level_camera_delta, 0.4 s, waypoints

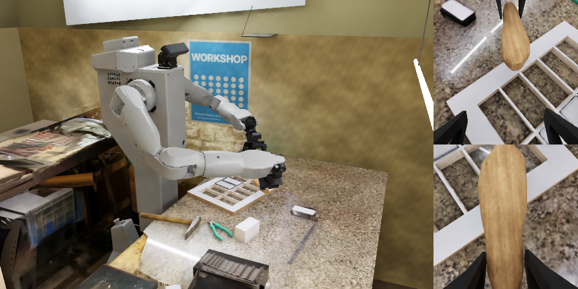R 219 779 1562, -14 79 60, 97 1 22, 36. L 198 728 1767, 11 64 -76, -99 -1 -15, 72. Base. Head -6 50. Camera 873, 0 34 94, 100 0 0

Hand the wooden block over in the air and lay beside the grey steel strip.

R510512395500494500478 L496476531500500500499
